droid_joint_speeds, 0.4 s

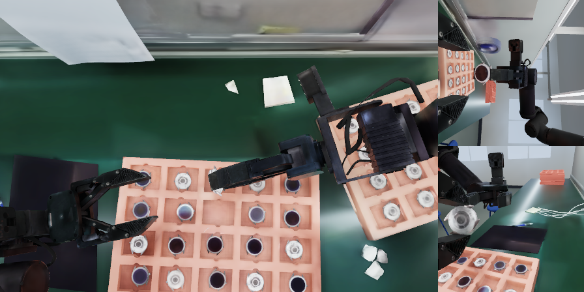R joints -14 -41 30 -98 -110 72 -4, 242 -9 297, -19 89 -42, 9 -41 -91, 41. L joints 20 22 -6 -76 31 -42 -83, 218 111 285, 21 -97 10, -98 -21 0, 63. Camera 179 5 785, 24 -2 -97, -2 -100 2

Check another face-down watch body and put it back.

[0.14, -0.03, 0.06, -0.24, -0.24, -0.29, -0.74, 0.71, 0.00, 0.00, 0.00, 0.00, 0.00, 0.00, 0.00, 0.39]
